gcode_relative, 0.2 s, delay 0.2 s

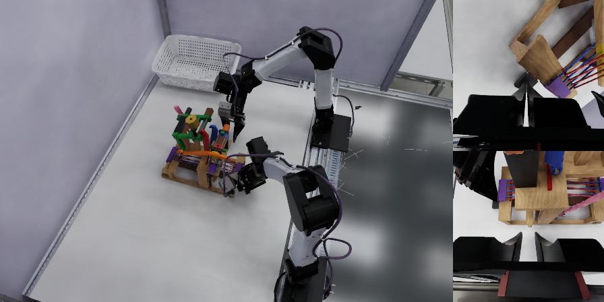R 328 -99 84, 1 85 -52, 100 -4 -3, 25. L 228 27 28, 46 -5 -89, 66 -65 38, 0. Camera 126 621 1074, 16 -55 -82, -96 -28 -1

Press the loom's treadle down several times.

T1 G91 G1 X-0.9 Y-4.2 Z0.3 A0.0 B0.0 C0.0 S24.3
T2 G91 G1 X-0.1 Y-0.3 Z-0.4
